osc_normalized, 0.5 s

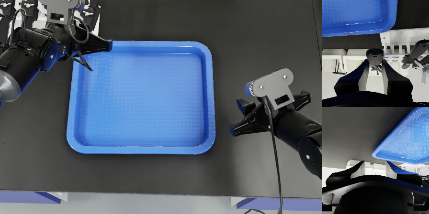R 280 -181 136, 64 29 -71, -42 91 0, 38. L 433 174 139, 67 -18 -72, 19 98 -7, 23. Camera -3 0 846, 35 0 -94, 1 -100 0

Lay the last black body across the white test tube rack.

[0.000, 0.000, 0.000, 0.000, 0.000, 0.000, 0.10, 0.098, 0.087, -0.011, 0.008, -0.013, 0.197, 1.00]
